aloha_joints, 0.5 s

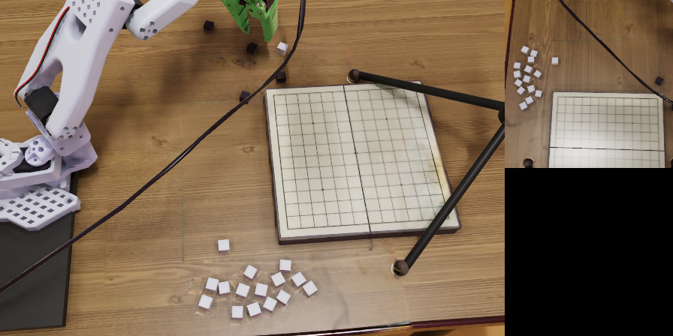R joints -37 45 -52 90 -68, 230 166 48, 8 7 -99, -83 56 -3, 23. Camera 190 -262 526, 4 45 -89, 100 -8 0
[-0.643, 0.794, -0.914, 1.568, -1.183, 0.20]

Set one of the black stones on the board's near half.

[-0.653, 0.756, -0.779, 1.469, -1.185, 0.20]
